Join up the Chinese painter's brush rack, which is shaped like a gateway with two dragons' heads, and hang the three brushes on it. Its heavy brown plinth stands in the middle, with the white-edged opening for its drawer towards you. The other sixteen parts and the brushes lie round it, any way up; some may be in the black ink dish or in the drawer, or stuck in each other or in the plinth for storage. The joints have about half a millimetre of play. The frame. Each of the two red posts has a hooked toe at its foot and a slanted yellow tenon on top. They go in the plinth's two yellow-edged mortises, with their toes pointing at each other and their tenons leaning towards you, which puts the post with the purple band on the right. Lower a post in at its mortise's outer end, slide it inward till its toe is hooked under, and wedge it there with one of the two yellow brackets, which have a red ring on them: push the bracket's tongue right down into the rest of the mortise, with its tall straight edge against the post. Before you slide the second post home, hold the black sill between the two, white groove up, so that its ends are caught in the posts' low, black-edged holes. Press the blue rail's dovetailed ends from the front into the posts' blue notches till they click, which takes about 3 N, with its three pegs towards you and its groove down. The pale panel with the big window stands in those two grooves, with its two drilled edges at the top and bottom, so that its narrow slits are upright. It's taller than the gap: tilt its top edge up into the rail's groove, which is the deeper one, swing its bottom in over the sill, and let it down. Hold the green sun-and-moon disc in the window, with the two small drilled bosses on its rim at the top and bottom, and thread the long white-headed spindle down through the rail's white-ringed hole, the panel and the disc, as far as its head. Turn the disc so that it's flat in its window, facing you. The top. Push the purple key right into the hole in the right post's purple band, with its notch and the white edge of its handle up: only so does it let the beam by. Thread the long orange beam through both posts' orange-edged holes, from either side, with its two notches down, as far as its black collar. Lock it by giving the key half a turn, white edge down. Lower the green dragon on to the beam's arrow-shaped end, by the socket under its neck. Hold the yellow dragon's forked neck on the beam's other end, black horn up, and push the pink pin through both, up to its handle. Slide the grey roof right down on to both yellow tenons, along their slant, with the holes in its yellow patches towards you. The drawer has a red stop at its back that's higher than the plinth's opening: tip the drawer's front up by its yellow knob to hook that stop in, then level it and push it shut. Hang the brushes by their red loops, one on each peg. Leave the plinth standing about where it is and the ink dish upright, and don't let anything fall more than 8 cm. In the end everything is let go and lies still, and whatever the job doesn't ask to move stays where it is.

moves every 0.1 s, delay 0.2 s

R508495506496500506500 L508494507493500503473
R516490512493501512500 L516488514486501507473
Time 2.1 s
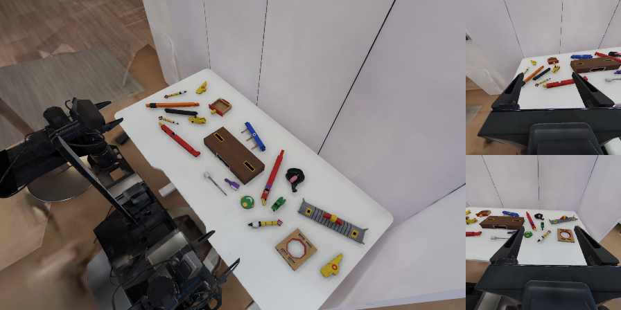C555 R496670296574503568568497426098 L389670420577505564563511423097

R521491520490501516473 L527491518483501510484
R523495523489501515473 L535495515484503511500
R520498514492503510484 L523500514489499509500
R515501518493501508500 L525504511492500509500
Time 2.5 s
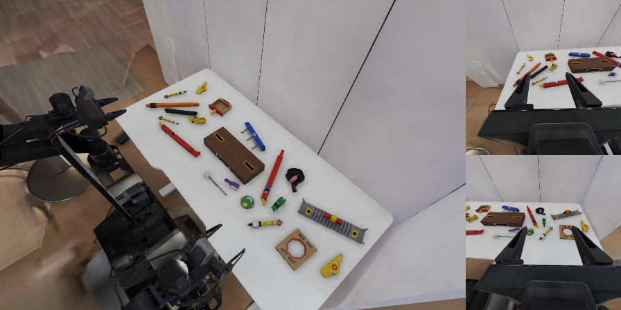C555 R503668302573524565566501425073 L397667426575524561563501422071

R515504523493500508500 L530506511492500508500
R514505529492496509500 L535509509490502510500
R512504515495500506500 L521506507494500507500
R511504511496501504500 L517506505497500505500
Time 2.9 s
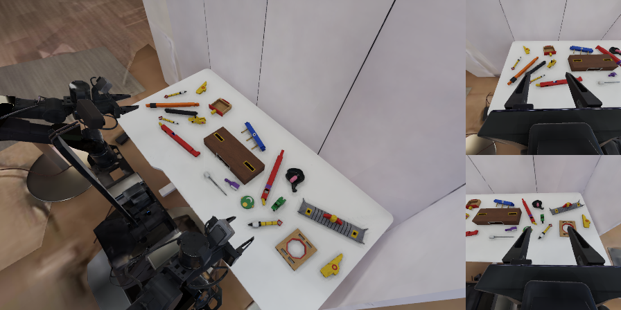C555 R508669310569538561566501425072 L407668430572539558563499423071

R510505512496501504500 L517507503497500504500
R510506513496501504500 L517509503497500505500
R508505511497501503500 L514507502498500504500
R506504509498500502500 L511505502498500503500
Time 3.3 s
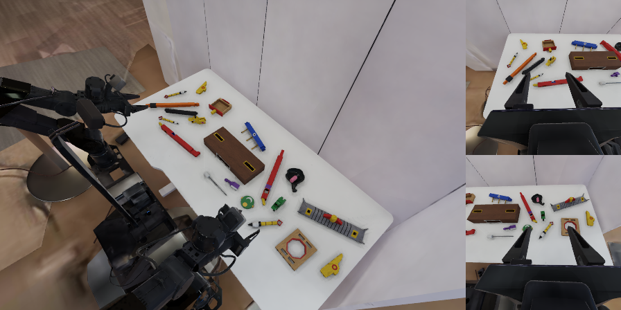C555 R512672314568546558564501423072 L413671432569545557564499423071

R505503508498500502500 L510504502498500503500
R504502506498500502500 L509502502
R504501507 L508502501499500502500
R504501506498500501500 L507503501
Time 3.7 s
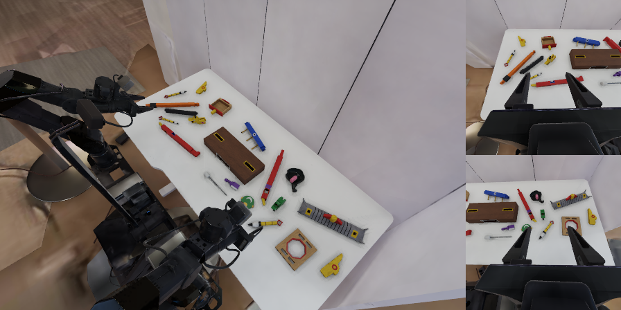C555 R514673316567549556564501423072 L417673433567549556565499424071

R504502506 L507503502499500502500
R503500505 L505502501
R501500503 L502501501
L501500500
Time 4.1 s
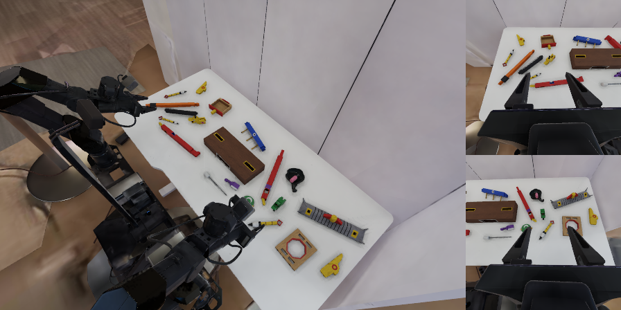C555 R516675318566552555564500423072 L419674433566551556565500424071

hold
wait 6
R498494503498498500500
R497488506497496499500
R499489521496491497469
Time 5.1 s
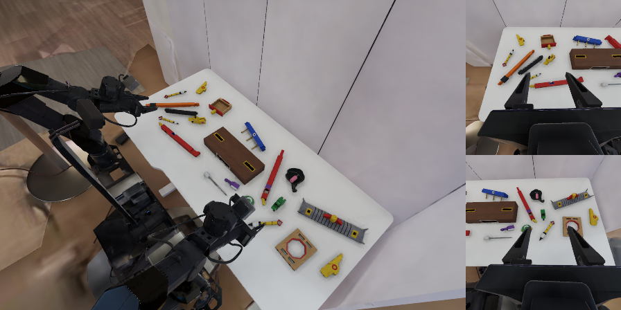C555 R515674319566552555564499423072 L420674433566551556565500424071

R501496533494487496469
R501502524495491498481
R502507524495491499500
R503508530494488497500
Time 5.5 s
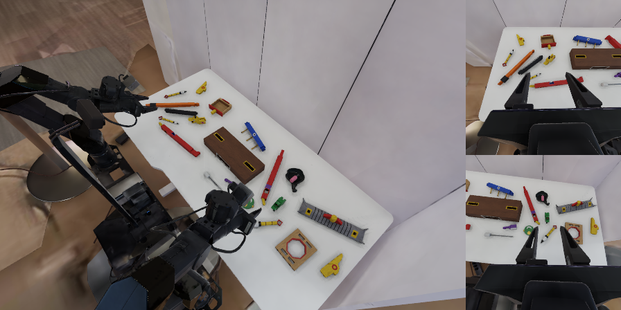C555 R516672327561554558573492432041 L420674433566551556565500424071

R504510530494490498500
R504512529494490498500
R505513532494488497500
R505513531494489498500
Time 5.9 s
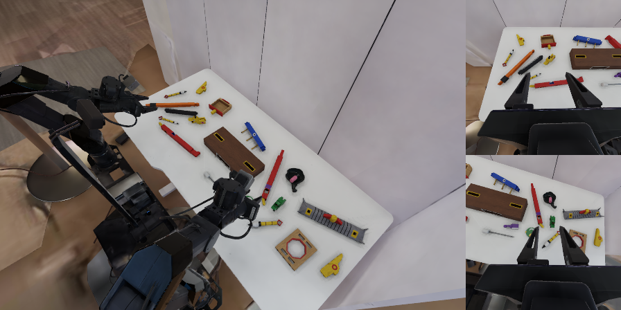C555 R517675338554556563581484444041 L420674433566551556565500424071

R505515531494490498500
R505515533494489497500
R505515532494489498500
R505516532493489498500
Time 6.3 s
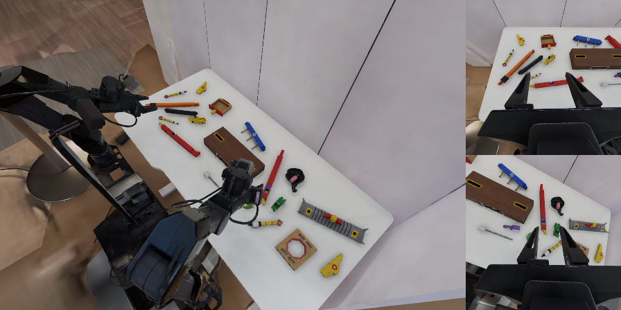C555 R519680350547559566588476459041 L420674433566551556565500424071

R506516533493489497500
R505517532493489498500
R505518531494489498500
R506517533494489497500
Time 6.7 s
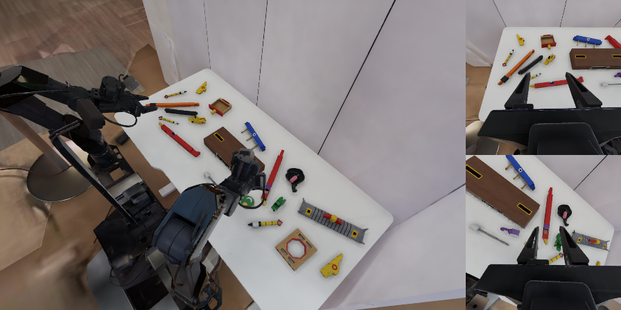C555 R521686362539564567592469476041 L420674433566551556565500424071

R506518533494490497500
R506518533494489498500
R506518533494489498500
R507517533494489498500
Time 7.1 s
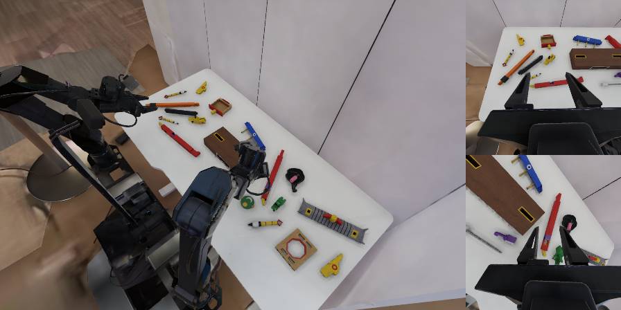C555 R523693375532568567593464493041 L420674433566551556565500424071

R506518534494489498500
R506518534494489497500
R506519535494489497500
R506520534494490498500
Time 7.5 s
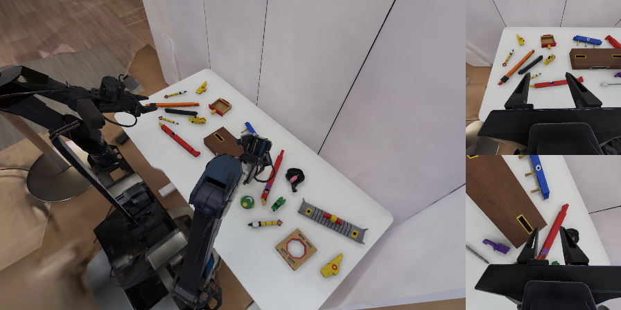C555 R525700387524572565591460510041 L420674433566551556565500424071

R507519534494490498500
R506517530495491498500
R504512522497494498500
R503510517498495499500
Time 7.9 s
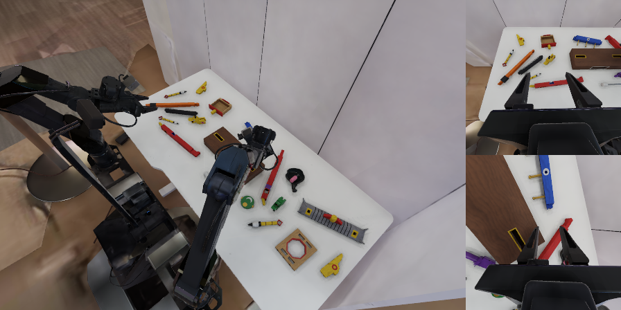C555 R528707399518577561587459526041 L420674433566551556565500424071

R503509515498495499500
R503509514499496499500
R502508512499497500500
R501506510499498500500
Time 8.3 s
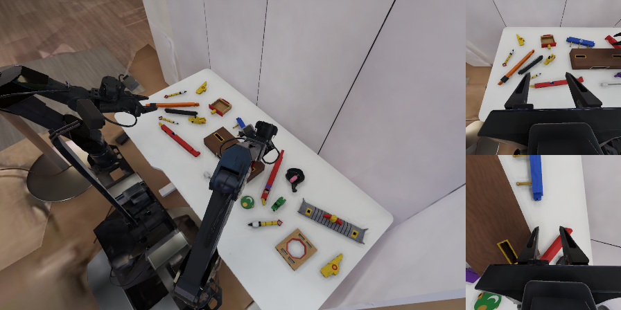C555 R529711405516578560585458532041 L420674433566551556565500424071

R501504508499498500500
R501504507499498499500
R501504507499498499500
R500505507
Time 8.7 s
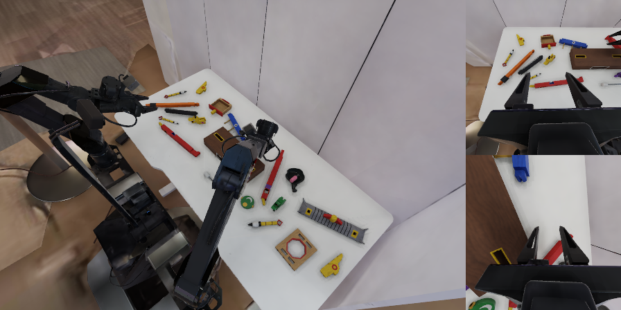C555 R530713408515579559584458535041 L420674433566551556565500424071

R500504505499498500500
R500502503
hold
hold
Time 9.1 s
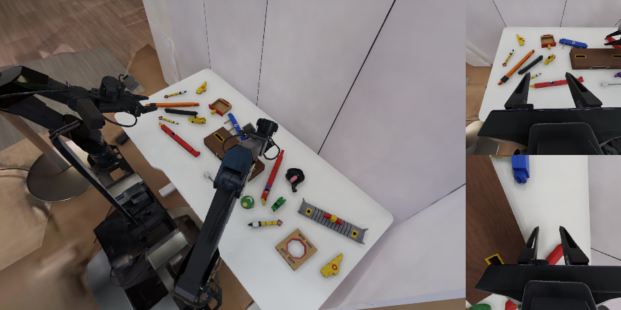C555 R530715410514580558583458537041 L420674433566551556565500424071

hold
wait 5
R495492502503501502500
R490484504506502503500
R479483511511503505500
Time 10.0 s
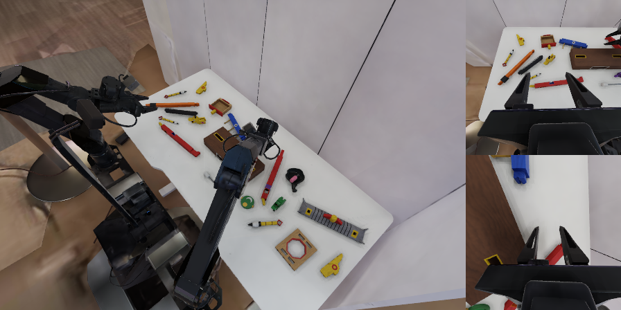C555 R529714411513579559583459537041 L420674433566551556565500424071

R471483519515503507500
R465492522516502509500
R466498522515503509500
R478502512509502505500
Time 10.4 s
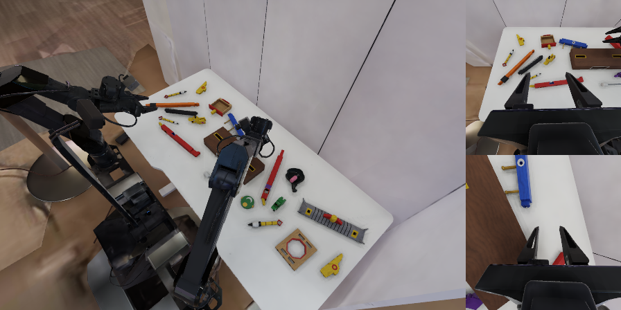C555 R520708417510567573589461524041 L420674433566551556565500424071

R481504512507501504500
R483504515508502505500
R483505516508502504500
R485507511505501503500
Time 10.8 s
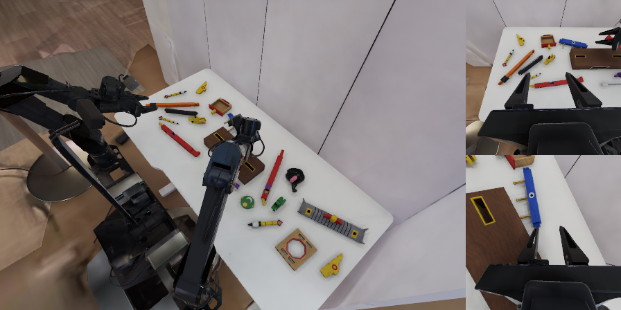C555 R513707424508557582592465515041 L420674433566551556565500424071

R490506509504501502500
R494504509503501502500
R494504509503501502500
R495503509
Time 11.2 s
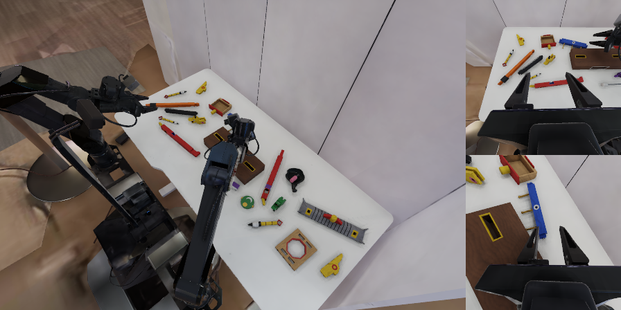C555 R509709428507552585594468512041 L420674433566551556565500424071

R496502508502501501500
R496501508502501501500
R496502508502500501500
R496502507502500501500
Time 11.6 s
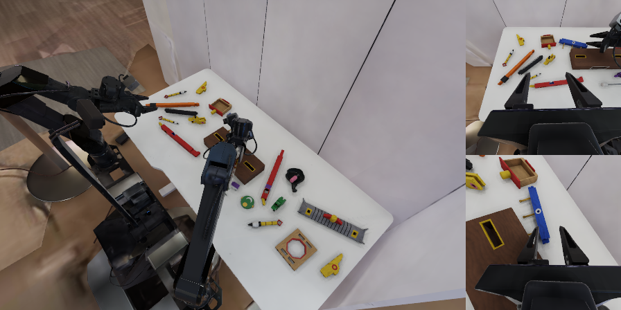C555 R507710431507550586594469511041 L420674433566551556565500424071

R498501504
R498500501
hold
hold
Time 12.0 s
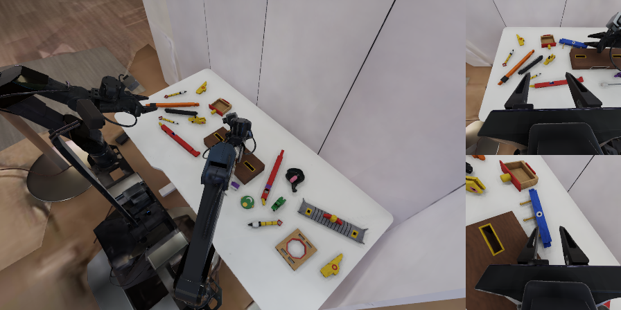C555 R507711432506549587595469510041 L420674433566551556565500424071

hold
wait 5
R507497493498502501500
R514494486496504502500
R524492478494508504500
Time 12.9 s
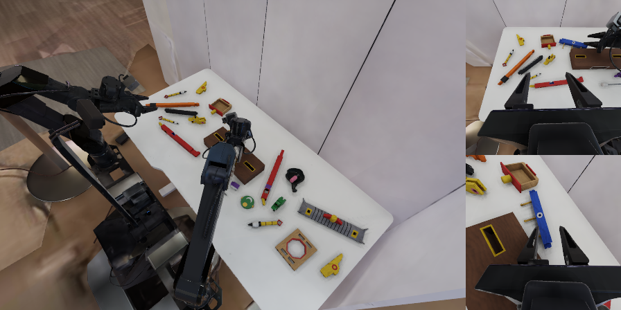C555 R506711432506549587595470510041 L420674433566551556565500424071

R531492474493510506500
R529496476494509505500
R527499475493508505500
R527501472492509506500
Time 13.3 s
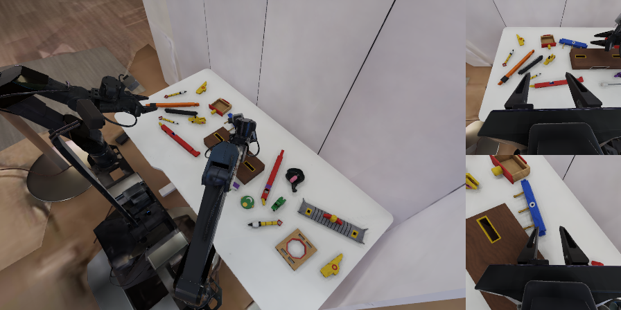C555 R514709424511557581597477503041 L420674433566551556565500424071

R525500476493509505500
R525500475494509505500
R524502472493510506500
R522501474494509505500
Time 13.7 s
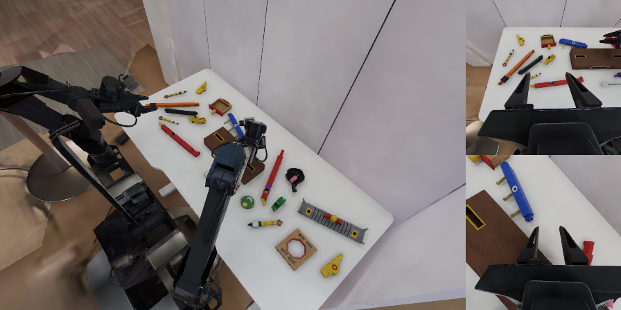C555 R522710415515566574599484494041 L420674433566551556565500424071

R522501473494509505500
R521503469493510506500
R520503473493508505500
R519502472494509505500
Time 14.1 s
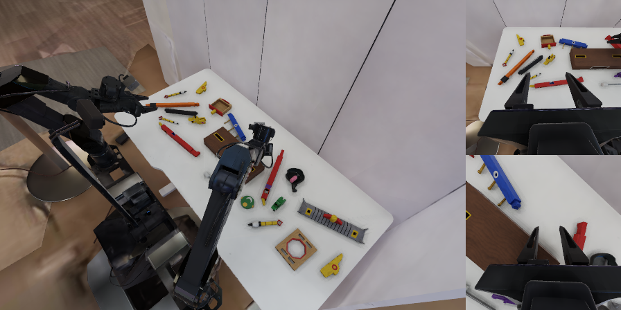C555 R529711404518574565598491483041 L420674433566551556565500424071

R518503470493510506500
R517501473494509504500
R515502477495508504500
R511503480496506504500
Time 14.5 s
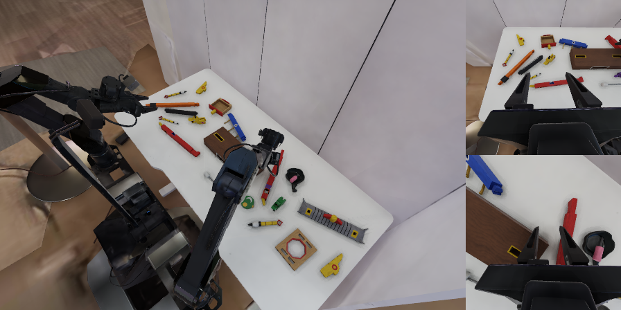C555 R536713394520581556596496472041 L420674433566551556565500424071

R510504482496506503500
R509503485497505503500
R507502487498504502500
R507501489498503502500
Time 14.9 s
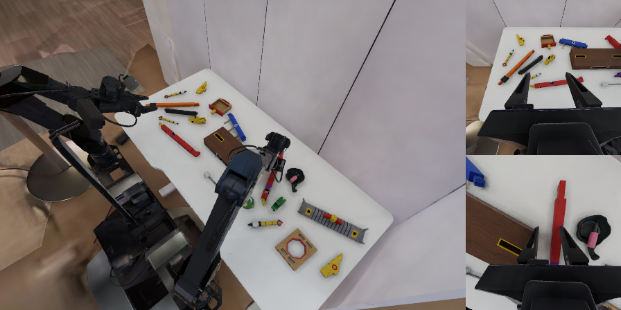C555 R539714388520584550594498465041 L420674433566551556565500424071

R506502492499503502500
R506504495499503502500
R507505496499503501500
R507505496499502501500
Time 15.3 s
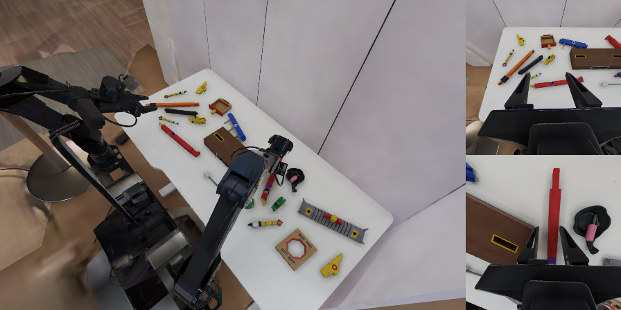C555 R540715385520586547592500461041 L420674433566551556565500424071

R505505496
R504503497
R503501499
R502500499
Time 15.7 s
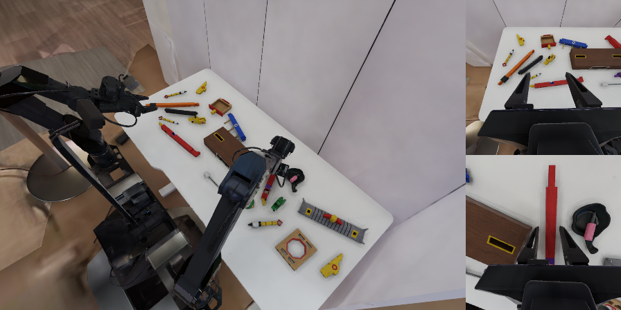C555 R541717384520586547592500460041 L420674433566551556565500424071

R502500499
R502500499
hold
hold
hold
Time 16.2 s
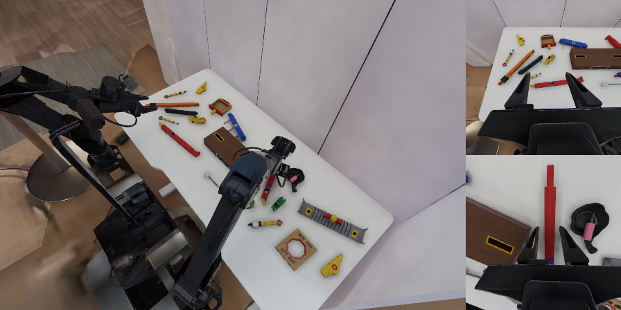C555 R542716384520586546592500460041 L420674433566551556565500424071

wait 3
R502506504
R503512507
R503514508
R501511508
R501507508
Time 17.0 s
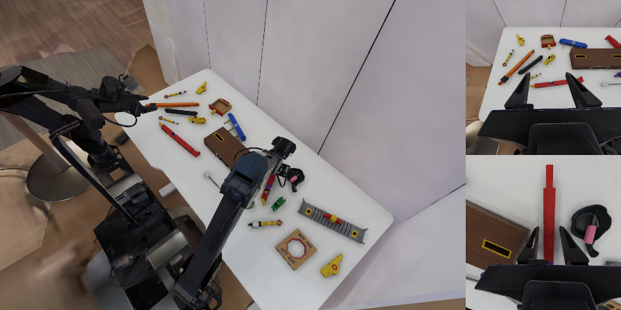C555 R543720385520587546591501460041 L420674433566551556565500424071

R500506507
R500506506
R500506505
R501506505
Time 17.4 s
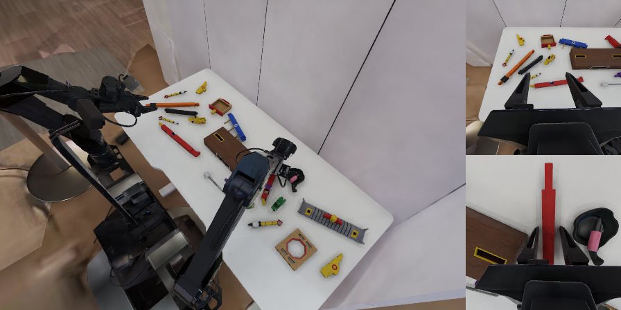C555 R544723387520587546591501459041 L420674433566551556565500424071

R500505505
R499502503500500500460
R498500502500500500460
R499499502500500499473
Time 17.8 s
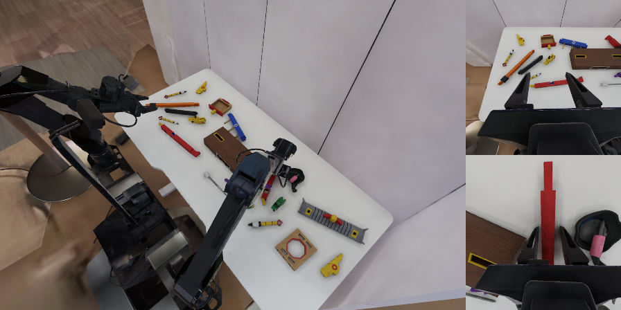C555 R545725388520587546591501459027 L420674433566551556565500424071

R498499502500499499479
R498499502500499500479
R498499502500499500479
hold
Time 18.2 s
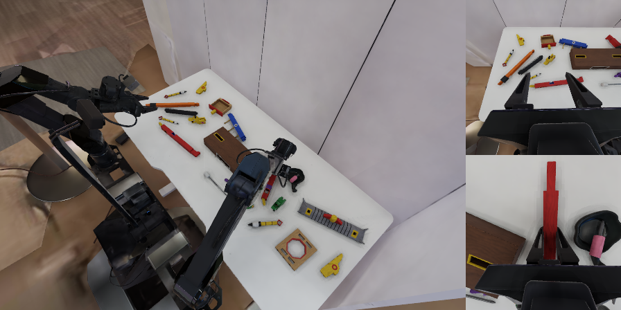C555 R545725388520587546591500459022 L420674433566551556565500424071

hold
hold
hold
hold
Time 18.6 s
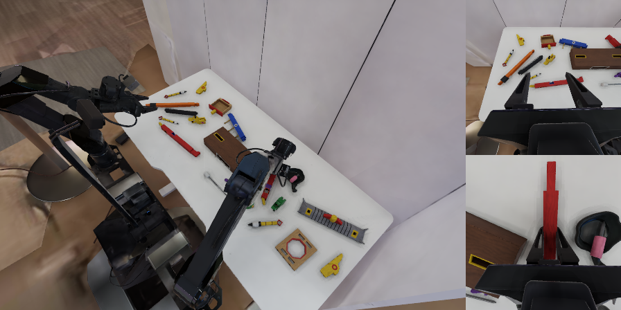C555 R544725389520587546591500459022 L420674433566551556565500424071

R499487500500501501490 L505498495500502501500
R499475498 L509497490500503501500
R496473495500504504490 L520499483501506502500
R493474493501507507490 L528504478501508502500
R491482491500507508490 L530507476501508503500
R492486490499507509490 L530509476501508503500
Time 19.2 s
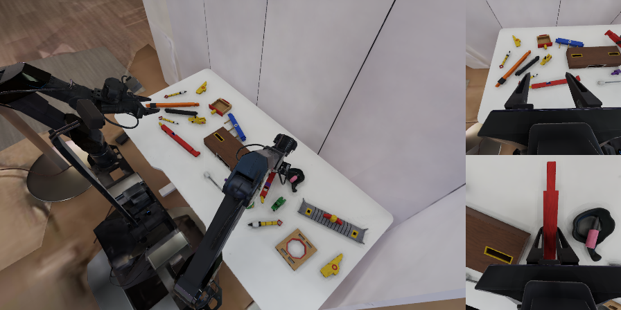C555 R542717387517588544589505455022 L426674428568552552560502420071

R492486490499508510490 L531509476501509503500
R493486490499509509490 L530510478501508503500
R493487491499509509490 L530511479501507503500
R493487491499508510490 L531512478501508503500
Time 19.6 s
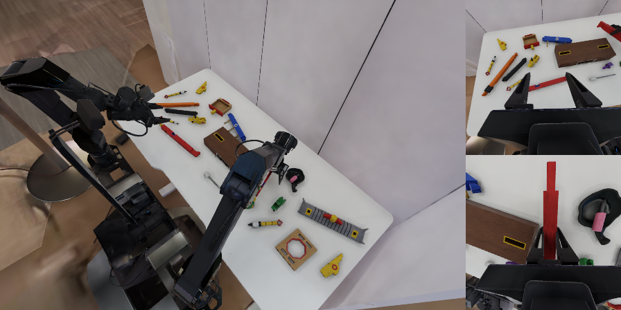C555 R537713383509591540582516446022 L437677420571554546551506414071

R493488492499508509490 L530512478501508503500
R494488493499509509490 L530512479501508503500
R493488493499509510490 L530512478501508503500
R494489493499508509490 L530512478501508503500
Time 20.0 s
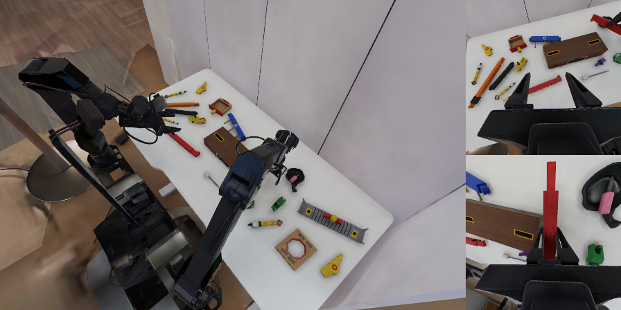C555 R533709380501593537573525436022 L448681412573556539542508410071

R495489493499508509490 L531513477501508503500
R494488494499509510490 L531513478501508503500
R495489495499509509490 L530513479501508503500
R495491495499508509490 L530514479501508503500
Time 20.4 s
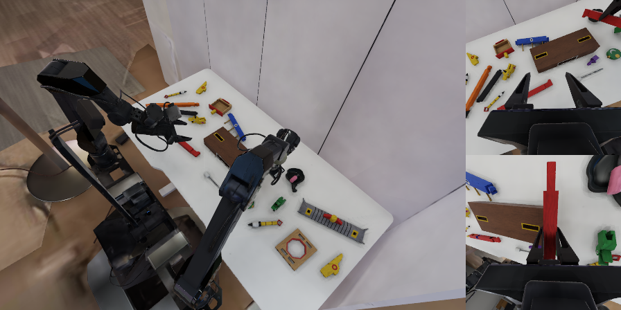C555 R530706378492593535561533428022 L460686404574559533533511406071

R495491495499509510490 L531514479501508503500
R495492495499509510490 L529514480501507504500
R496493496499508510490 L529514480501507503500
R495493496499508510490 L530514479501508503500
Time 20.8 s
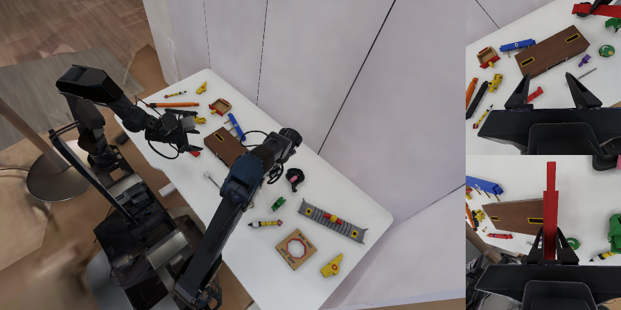C555 R527702377484592535548539421022 L471691397574561527523514404071

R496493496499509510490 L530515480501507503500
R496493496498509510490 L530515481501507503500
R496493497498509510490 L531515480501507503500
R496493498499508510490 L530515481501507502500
